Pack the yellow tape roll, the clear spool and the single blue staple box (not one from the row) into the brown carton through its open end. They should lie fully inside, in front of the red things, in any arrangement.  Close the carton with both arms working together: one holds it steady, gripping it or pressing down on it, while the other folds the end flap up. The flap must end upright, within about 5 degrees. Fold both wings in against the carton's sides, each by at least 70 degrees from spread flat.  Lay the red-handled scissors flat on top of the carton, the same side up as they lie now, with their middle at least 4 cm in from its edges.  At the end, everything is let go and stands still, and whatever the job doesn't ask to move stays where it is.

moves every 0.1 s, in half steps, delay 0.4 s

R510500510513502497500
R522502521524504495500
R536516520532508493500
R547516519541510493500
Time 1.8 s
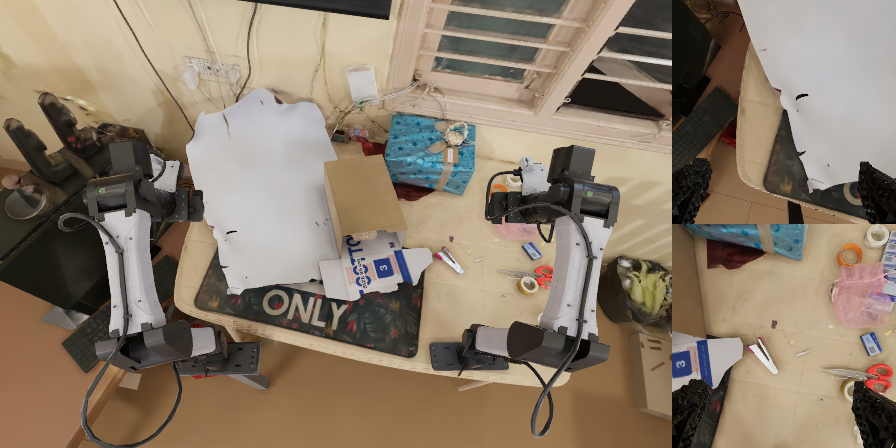C559 R605669359499588547600501500094 L416670361500590544600500502094

R553524512543512489495
R559526511546512488495
R561528509547514484494
R566526508547514480500
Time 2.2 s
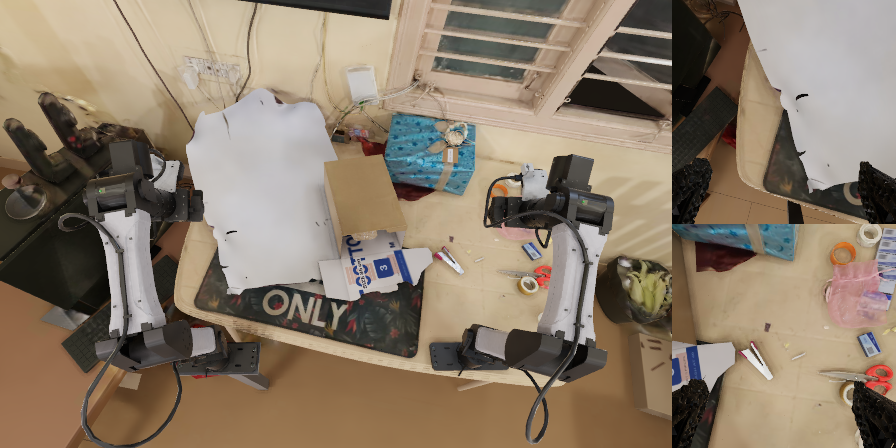C559 R608674359503586550600500495094 L416670361500590544600500502094

R566524506548514476500
R569524503549514472500
R570522497548516468494
R569520495547516465494
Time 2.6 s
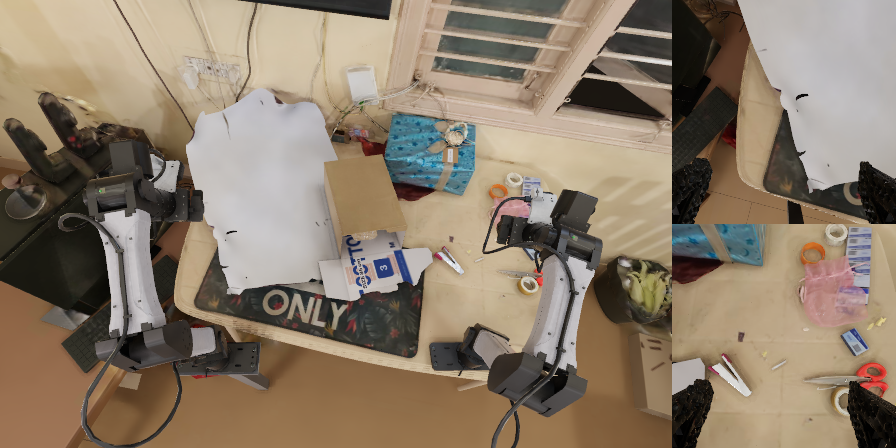C559 R618686355513579560598497483088 L416670361500590544600500502094

R570520489546516461494
R571520485544516459500
R569522476538518457495
R567520474534518456500
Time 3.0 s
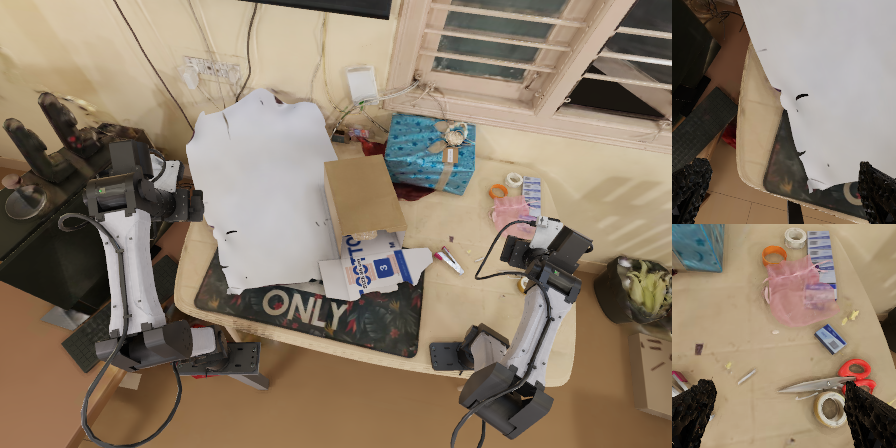C559 R629700349530566569594491467082 L416670361500590544600500502094

R558544470521516472500
R551570466509516488500
R541550489500508502500
R535526510496500507500
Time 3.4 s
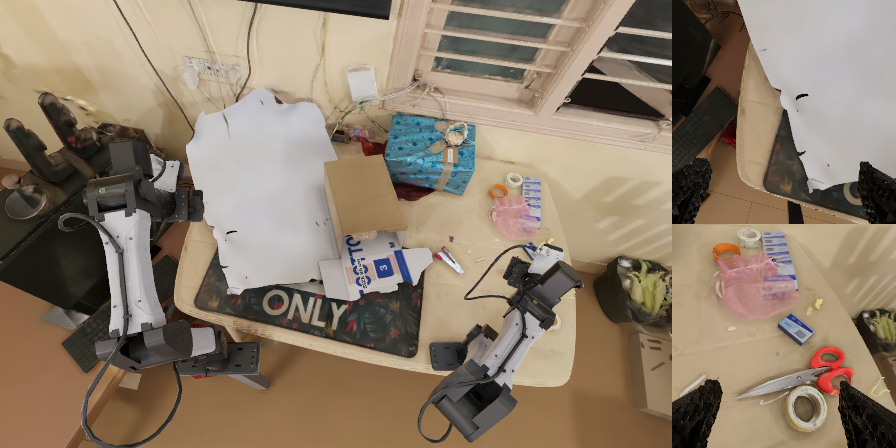C559 R638714341548553570586485452076 L416670361500590544600500502094

R528490529500492502500
R527470535505490495500
R525464524506494493500
R520470513503500495500
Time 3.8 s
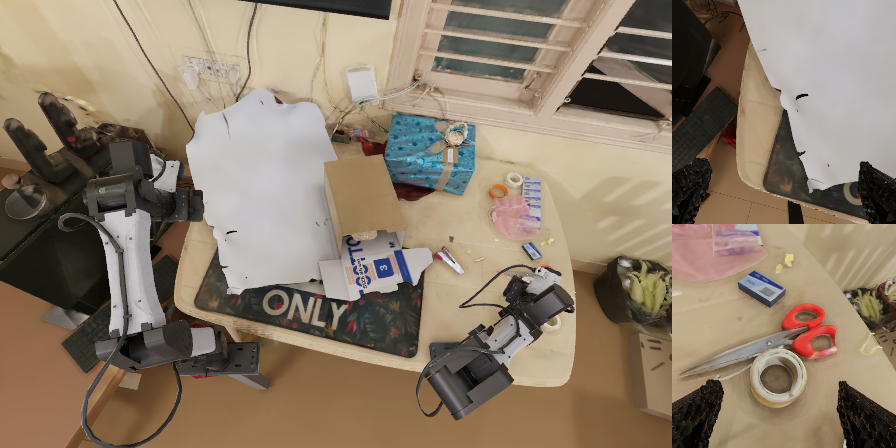C559 R643730335552558562582487444076 L416670361500590544600500502094

R516472510503500495500
R514472511503498495500
R514474509503498495500
R514474509503498495500
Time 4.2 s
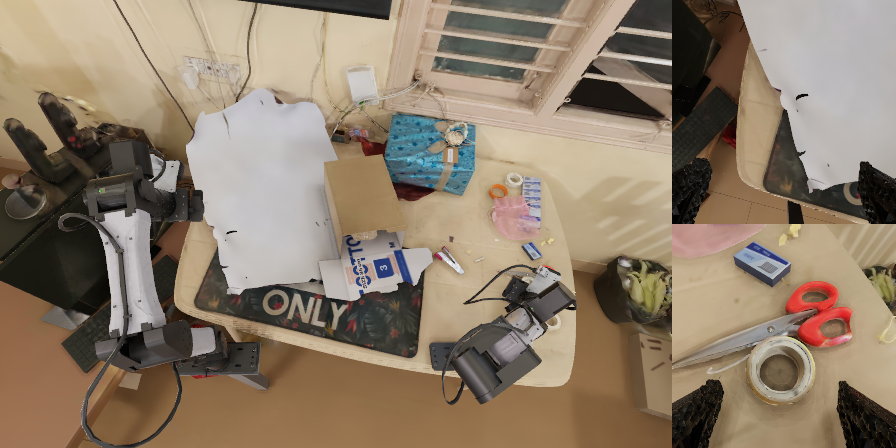C559 R644734335547565560583491445076 L416670361500590544600500502094

R512476511503498495500
R512476511503498495500
R512476509503498495500
R512476509503498495500
R512476509503498495500
R512476509503498495500
R512476511503498495500
R512476509503498495500
R512476509503498495500
R513484517500496500500
R513492523497494505500
R518504531493494513500
R521516533490494518500
R522514531491494514500
R523504528494494509500
R520490519500498502500
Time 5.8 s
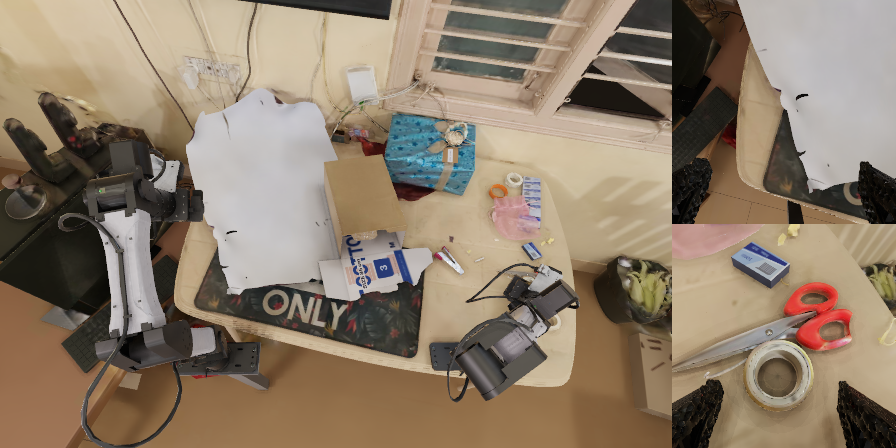C559 R645735336545567559583492445076 L416670361500590544600500502094

R520484513
R514482509503500497495
R514482509503500497495
R512482511503498497490
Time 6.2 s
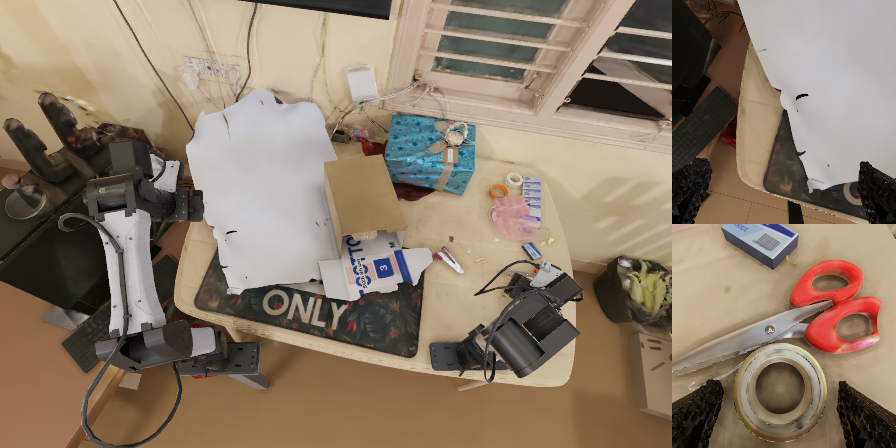C559 R647741339536576554585498447076 L416670361500590544600500502094

R512484511503498497490
R512484511503498497490
R512482511503498497490
R512484511503498497490
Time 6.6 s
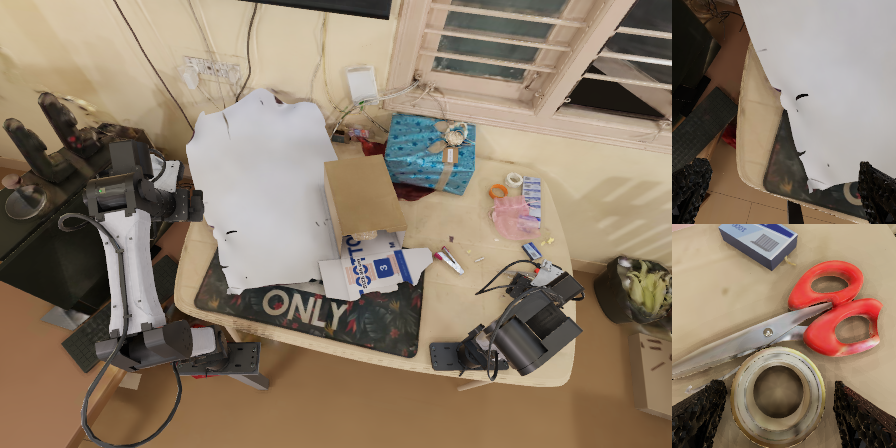C559 R647741339536576554585498447069 L416670361500590544600500502094

R512482511503498497490
R512482511503498497490
R512484511503498497490
R512484511503498497495
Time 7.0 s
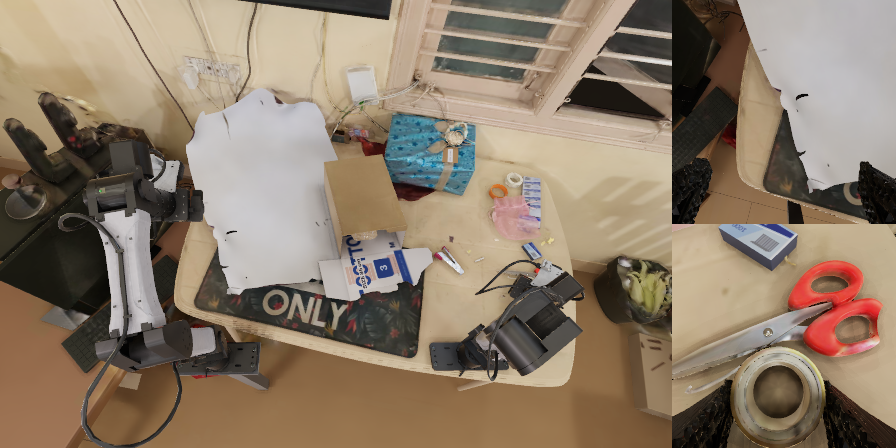C559 R647741339536576554585498447052 L416670361500590544600500502094

R512484511503498497495
R512484511503498497495
R512482511503498497505
R512484511
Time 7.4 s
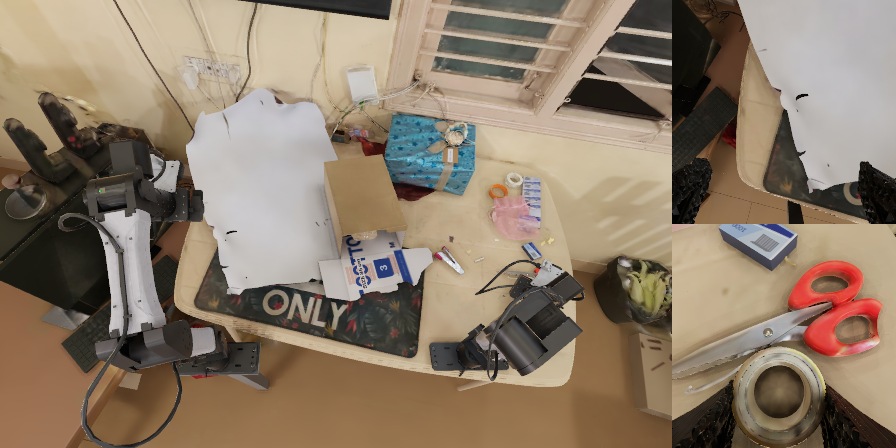C559 R647741339536576554585498447051 L416670361500590544600500502094

R507490508
R503494505
R502496502
R502496502
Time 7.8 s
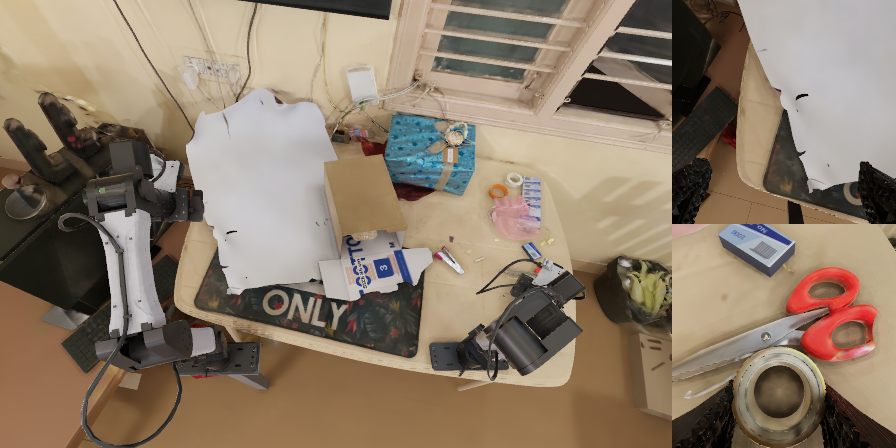C559 R648740339537575554584497447051 L416670361500590544600500502094

R501496504
R501496504
R501496504
R501496504
R501496504
R502496502
R502496502
R494486499505498495500
R487478495508498490500
R486448497515502477500
R486430497519504467500
R472422523525500462500
R458424550529492463500
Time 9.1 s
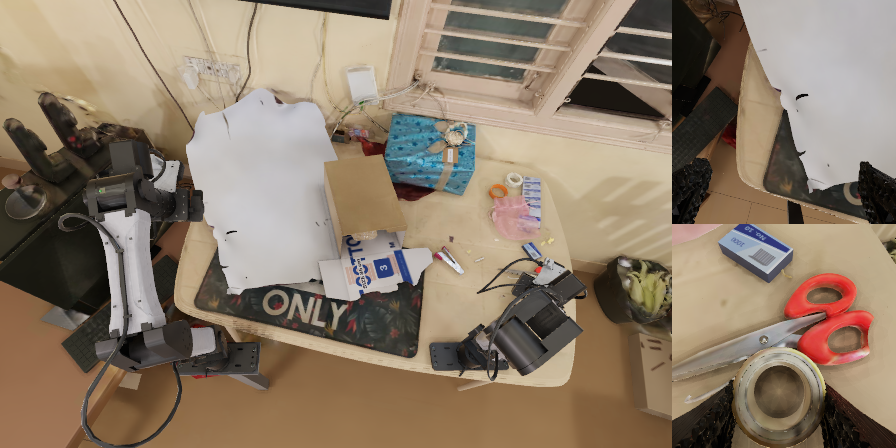C559 R649738340538574555584497447051 L416670361500590544600500502094

R430454566524484477500
R421472569522482484500
R410480562521480490500
R406484553522482495500
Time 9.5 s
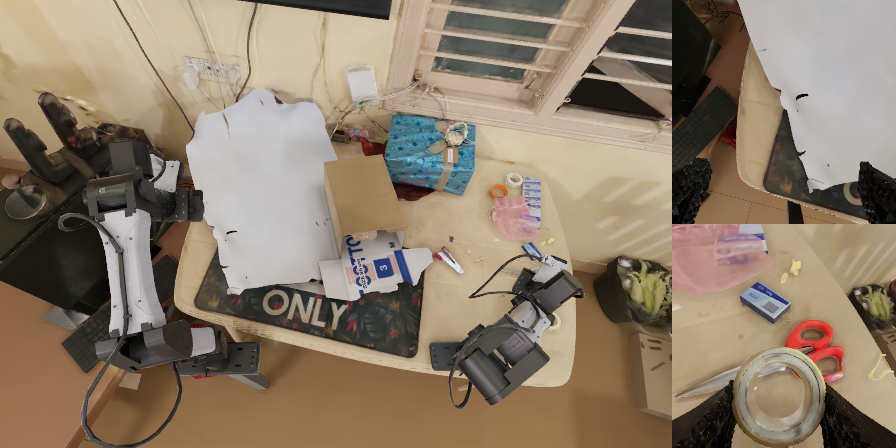C559 R645726343548559565585487449051 L416670361500590544600500502094

R404480544524482495500
R402478538525482497500
R400478527524482501500
R399478523526484504500
